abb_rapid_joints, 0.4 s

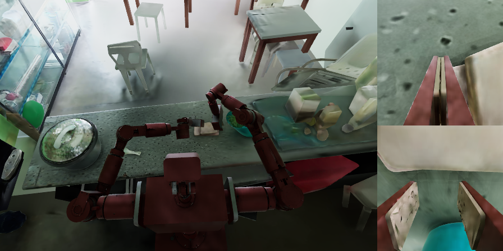R joints 9 105 -46 -28 126 91 -42, 511 -237 38, -7 -30 -95, 97 -22 0, 32. L joints -15 108 27 -65 -87 48 -80, 541 -75 40, 47 -28 -83, -23 -95 19, 0. Camera -178 -21 1124, 55 -1 -84, -5 -100 -2
T_ROB_R: MoveAbsJ [9.3,105.3,-45.8,-28.1,125.7,91.2,-41.9], vmax, fine, tool0;
T_ROB_R: g_MoveTo 32.4;
T_ROB_L: MoveAbsJ [-14.9,107.9,27.0,-64.8,-87.0,48.1,-80.3], vmax, fine, tool0;
T_ROB_L: g_MoveTo 0.0;

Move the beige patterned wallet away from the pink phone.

T_ROB_R: MoveAbsJ [8.7,105.0,-45.9,-28.9,125.5,90.1,-41.2], vmax, fine, tool0;
T_ROB_R: g_MoveTo 30.7;
T_ROB_L: MoveAbsJ [-14.0,107.9,27.7,-64.6,-86.4,47.4,-80.8], vmax, fine, tool0;
